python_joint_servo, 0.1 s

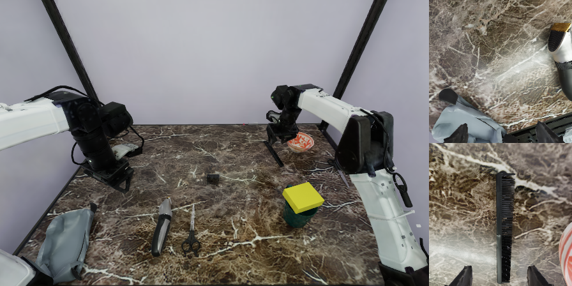R joints 19 142 137 -72 1 3, 511 -254 75, 21 5 -98, 22 -98 0, 50. L joints -26 89 79 -80 0 0, 240 281 151, -1 1 -100, -45 -89 0, 63. Camera -88 1 581, 76 0 -65, 0 -100 -1
right.servo_j([0.340, 2.483, 2.394, -1.259, 0.018, 0.047])
right.gripper.move(0.050)
left.servo_j([-0.460, 1.560, 1.379, -1.398, -0.007, 0.003])
left.gripper.move(0.063)

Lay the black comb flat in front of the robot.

right.servo_j([0.340, 2.486, 2.290, -1.136, 0.025, 0.055])
left.gripper.move(0.064)
